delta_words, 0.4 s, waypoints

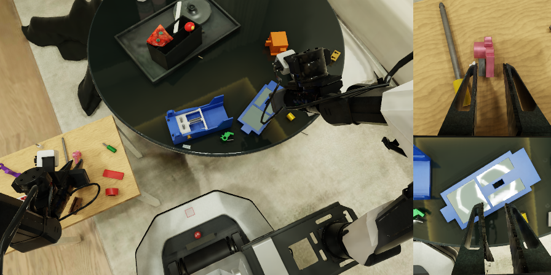R 191 588 334, -21 82 54, 93 -1 37, 18. L -385 720 179, -8 61 79, 99 0 10, 25. Camera 742, 0 94 34, 100 0 0

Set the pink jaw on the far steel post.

R right 0 tipaway 0 close 1 L left 1 down 3 away 3 tipaway 0 close 1
